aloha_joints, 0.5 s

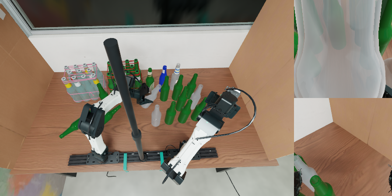R joints -45 43 73 -53 -2 0, 168 -410 405, 67 -64 -38, -69 -72 0, 91. L joints -28 101 73 -19 51 46, 328 -63 207, 3 -88 -47, -99 2 -11, 63. Camera -200 -23 1008, 55 -1 -84, -4 -100 -1
[-0.483, 1.755, 1.271, -0.330, 0.891, 0.804, 0.69, -0.777, 0.752, 1.270, -0.921, -0.037, 0.007, 0.99]

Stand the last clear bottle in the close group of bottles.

[-0.612, 2.001, 1.319, 0.238, 0.997, 0.379, 0.24, -0.777, 0.752, 1.270, -0.921, -0.037, 0.007, 0.98]
